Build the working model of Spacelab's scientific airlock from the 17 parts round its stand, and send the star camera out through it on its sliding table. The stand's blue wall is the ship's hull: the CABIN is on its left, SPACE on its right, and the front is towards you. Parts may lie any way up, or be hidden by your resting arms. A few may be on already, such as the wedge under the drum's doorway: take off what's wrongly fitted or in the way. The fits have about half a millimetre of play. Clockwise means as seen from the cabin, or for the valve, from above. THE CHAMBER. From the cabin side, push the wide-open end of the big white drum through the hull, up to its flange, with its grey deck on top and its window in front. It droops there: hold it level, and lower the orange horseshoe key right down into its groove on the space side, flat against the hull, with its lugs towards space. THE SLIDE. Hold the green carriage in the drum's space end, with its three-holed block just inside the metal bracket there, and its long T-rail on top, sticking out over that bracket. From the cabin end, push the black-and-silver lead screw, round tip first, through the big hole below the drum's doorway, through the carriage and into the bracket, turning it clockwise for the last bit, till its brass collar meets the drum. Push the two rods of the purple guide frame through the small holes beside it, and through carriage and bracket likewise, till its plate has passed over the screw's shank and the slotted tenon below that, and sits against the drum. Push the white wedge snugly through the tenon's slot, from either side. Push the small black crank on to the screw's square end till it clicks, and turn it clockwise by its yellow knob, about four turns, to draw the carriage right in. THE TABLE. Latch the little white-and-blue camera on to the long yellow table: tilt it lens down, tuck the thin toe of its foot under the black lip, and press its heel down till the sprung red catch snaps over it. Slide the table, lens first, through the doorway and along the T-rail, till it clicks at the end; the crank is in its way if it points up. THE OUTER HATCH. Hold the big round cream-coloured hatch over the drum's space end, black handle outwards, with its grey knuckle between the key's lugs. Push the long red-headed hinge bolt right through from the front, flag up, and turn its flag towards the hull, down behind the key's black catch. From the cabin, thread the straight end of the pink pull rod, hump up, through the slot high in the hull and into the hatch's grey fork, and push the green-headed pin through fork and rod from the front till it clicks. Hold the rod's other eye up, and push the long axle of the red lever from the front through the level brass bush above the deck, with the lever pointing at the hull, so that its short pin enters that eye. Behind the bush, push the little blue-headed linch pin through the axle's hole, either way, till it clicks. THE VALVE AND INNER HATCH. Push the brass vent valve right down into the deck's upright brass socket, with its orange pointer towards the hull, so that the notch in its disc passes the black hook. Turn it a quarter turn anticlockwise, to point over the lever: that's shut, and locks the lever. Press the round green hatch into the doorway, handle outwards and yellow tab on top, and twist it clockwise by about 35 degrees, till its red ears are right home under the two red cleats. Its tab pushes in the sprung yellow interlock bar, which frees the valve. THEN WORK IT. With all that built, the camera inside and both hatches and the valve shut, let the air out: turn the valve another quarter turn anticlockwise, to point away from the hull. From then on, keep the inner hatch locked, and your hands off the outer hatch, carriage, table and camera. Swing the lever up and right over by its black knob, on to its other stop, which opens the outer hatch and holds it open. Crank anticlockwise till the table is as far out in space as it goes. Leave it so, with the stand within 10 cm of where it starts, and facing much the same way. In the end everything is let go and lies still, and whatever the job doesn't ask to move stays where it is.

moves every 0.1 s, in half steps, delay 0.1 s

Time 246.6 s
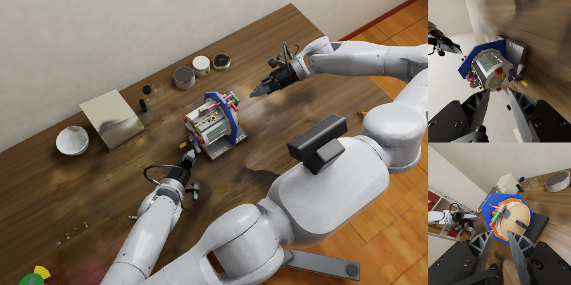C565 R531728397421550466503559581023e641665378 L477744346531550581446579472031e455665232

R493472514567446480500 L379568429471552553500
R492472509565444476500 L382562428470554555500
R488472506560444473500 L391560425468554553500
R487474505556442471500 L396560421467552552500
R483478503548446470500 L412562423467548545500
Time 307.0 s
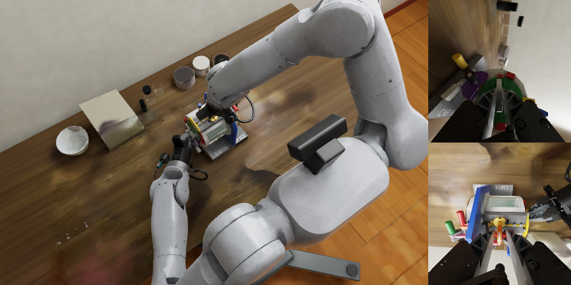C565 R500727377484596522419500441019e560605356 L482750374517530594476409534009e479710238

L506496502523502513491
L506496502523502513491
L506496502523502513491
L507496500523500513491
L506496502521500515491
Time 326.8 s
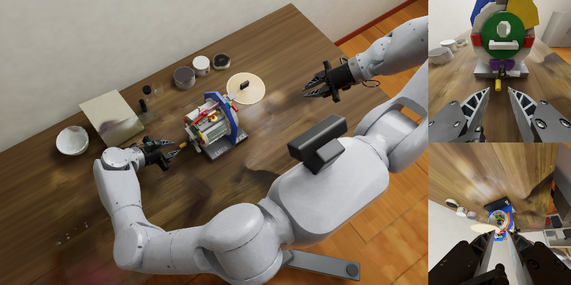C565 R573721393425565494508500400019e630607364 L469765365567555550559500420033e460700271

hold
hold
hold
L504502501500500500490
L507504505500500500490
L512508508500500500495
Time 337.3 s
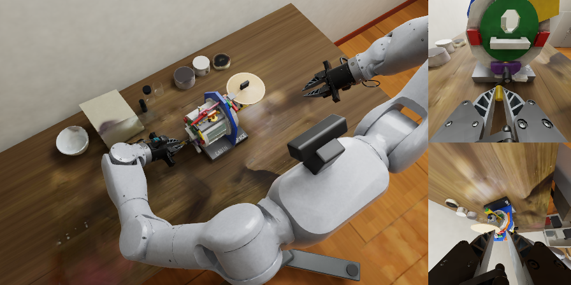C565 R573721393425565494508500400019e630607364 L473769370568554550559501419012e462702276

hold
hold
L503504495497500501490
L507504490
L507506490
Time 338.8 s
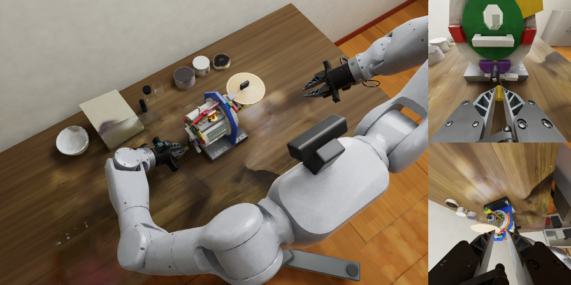C565 R573721393425565494508500400019e630607364 L477769365568555549558500419011e462702269

L507494490
L505496493
L503496492
L505494493
L505492493
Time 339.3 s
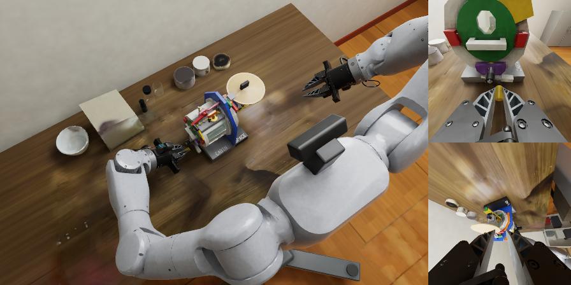C565 R573721393425565494508500400019e630607364 L478768364567555549559500419011e461702266

L505490493
L505488493
L505486493
L503490495
L500500500500500500490
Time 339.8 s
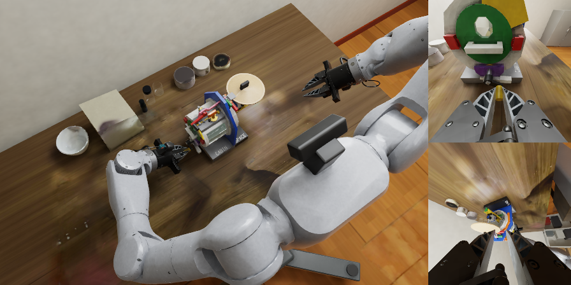C565 R573721393425565494508500400019e630607364 L478767363567556549559500420011e461701264

hold
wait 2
L500498500500500500514
L500498500500500500513
L500498500500500500510
hold
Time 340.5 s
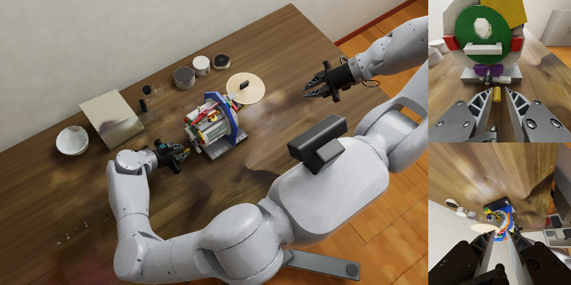C565 R573721393425565494508500400019e630607364 L479767363567556549559500419023e461701264

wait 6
L497498498
L492494494
L484486489
L480480484
L467468477
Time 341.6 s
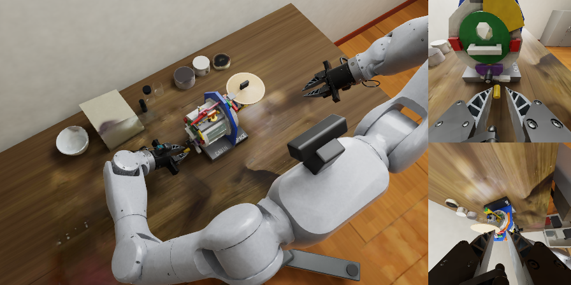C565 R573721393425565494508500400019e630607364 L476764361567556549559500419023e459699262

L460460470
L449444465
L446432463
L454444471
L468460480
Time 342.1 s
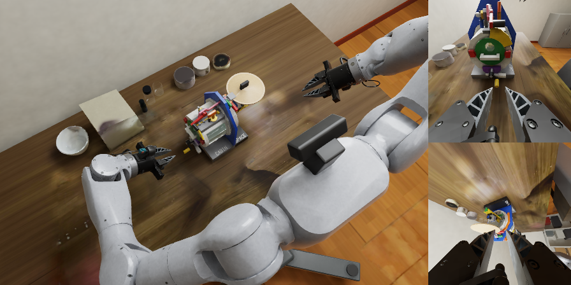C565 R573721393425565494508500400019e630607364 L464751352567556549559500420023e456693256

L485480490
L494492498
hold
hold
hold
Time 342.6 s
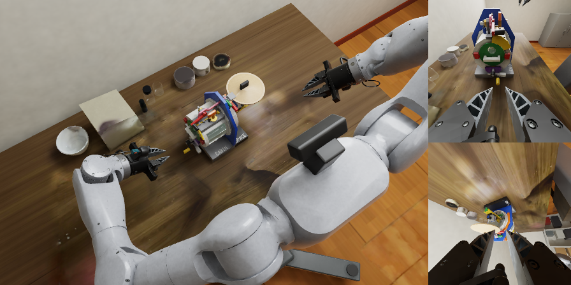C565 R573721393425565494508500400019e630607364 L463749351567556549559500419023e455690254

hold
hold
hold
hold
hold
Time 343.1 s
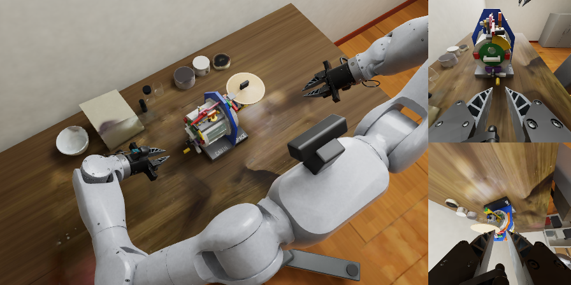C565 R573721393425565494508500400019e630607364 L463748351567556549559500419023e455690254

hold
hold
hold
hold
hold
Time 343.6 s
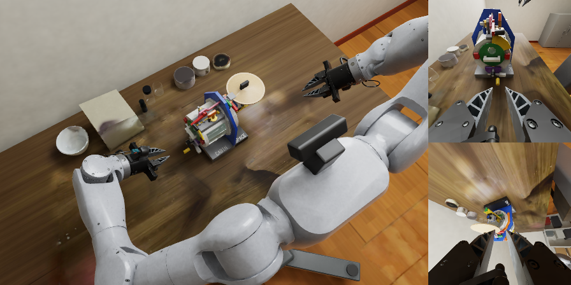C565 R573721393425565494508500400019e630607364 L463748351567556549559500419023e455690254

done
